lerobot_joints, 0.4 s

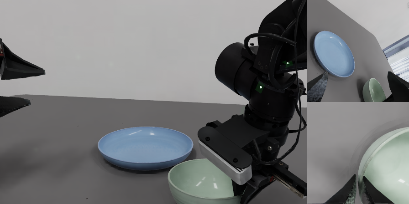R joints 37 73 41 -42 -2 -97, 197 -153 49, 17 15 -97, 69 69 22, 6. L joints 8 53 18 17 55 -37, 281 200 178, 67 -71 -21, -33 -54 77, 76. Camera -331 -111 344, 95 16 -28, 16 -99 0
{"right_j1.pos": 36.7, "right_j2.pos": 73.1, "right_j3.pos": 41.3, "right_j4.pos": -42.2, "right_j5.pos": -2.3, "right_j6.pos": -96.7, "right_grip.pos": 7, "left_j1.pos": 7.9, "left_j2.pos": 52.6, "left_j3.pos": 18.3, "left_j4.pos": 16.9, "left_j5.pos": 55.1, "left_j6.pos": -36.5, "left_grip.pos": 84}

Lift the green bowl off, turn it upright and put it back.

{"right_j1.pos": 36.6, "right_j2.pos": 73.2, "right_j3.pos": 41.4, "right_j4.pos": -42.9, "right_j5.pos": -2.9, "right_j6.pos": -96.8, "right_grip.pos": 19, "left_j1.pos": 7.9, "left_j2.pos": 52.6, "left_j3.pos": 18.3, "left_j4.pos": 16.9, "left_j5.pos": 55.1, "left_j6.pos": -36.5, "left_grip.pos": 85}
